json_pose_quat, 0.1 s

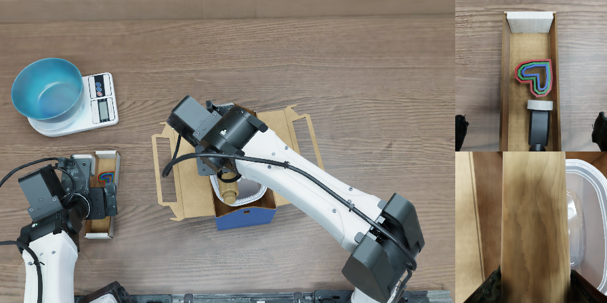R 290 33 171, 27 4 -96, 11 -99 -1, 36. L 253 322 81, 55 -1 -84, -1 -100 1, 82. Camera 26 22 900, 36 0 -93, -2 -100 -1
{"right": {"position": [0.290, 0.033, 0.171], "rotation": [0.013, -0.989, -0.054, -0.139], "gripper": 0.036}, "left": {"position": [0.253, 0.322, 0.081], "rotation": [0.005, 0.958, -0.002, 0.286], "gripper": 0.082}}

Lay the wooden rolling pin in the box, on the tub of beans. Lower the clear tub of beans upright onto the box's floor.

{"right": {"position": [0.292, 0.031, 0.148], "rotation": [0.051, -0.985, -0.054, -0.153], "gripper": 0.025}, "left": {"rotation": [0.006, 0.958, -0.002, 0.286]}}
